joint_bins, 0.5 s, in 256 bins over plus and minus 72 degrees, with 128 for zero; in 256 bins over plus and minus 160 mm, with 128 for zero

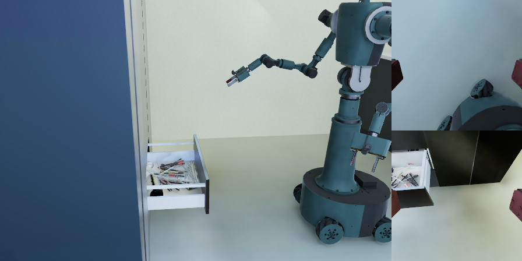R joints 119 -88 73 75 -9 -52 -157, 668 -418 459, 81 -3 -59, -4 -100 1, 86. L joints -29 -94 117 -119 56 57 -80, 158 413 248, 32 28 -91, 68 -74 1, 86. Base. Camera 990 1805 943, -4 -94 -34, -100 5 0

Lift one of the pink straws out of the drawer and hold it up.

128 128 128 128 128 128 128 255 128 128 128 128 128 128 128 255 148 129 126
